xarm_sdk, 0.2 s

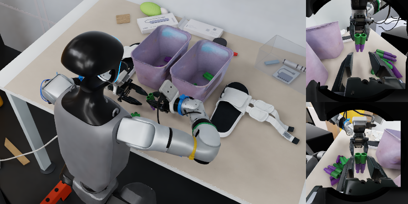R 248 -12 97, -2 97 -25, 98 6 16, 29. L 248 29 70, 9 -99 -11, -99 -7 -16, 39. Camera -405 -450 929, 57 37 -74, 55 -83 0
right.set_servo_cartesian([247.7, -11.7, 97.1, 146.8, -72.6, 125.5])
right.set_gripper_position(298)
left.set_servo_cartesian([248.1, 28.8, 70.0, -125.9, -78.8, -139.5])
left.set_gripper_position(404)

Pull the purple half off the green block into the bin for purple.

right.set_servo_cartesian([247.6, -11.6, 97.4, 147.1, -72.7, 125.2])
right.set_gripper_position(0)
left.set_servo_cartesian([249.2, 29.5, 72.1, -123.7, -79.0, -141.6])
left.set_gripper_position(418)
